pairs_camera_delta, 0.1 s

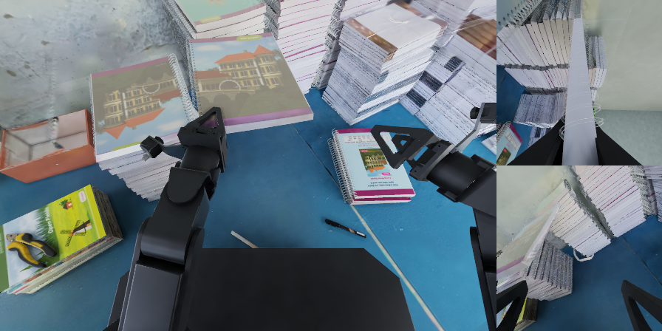R 259 -54 404, -48 -59 64, 77 7 64, 99. L -61 -92 416, 17 -84 52, 2 -52 -85, 20. Base. Camera 784, 0 -49 -87

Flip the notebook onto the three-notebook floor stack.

R: position x=-15 y=-9 z=-12 rotation rx=+0.7 ry=-3.3 rz=+1.2 grip=+1 | L: position x=+14 y=-1 z=+1 rotation rx=+0.1 ry=+0.7 rz=+1.1 grip=-20 | base forward=+0 left=+0 turn_left=+0.0
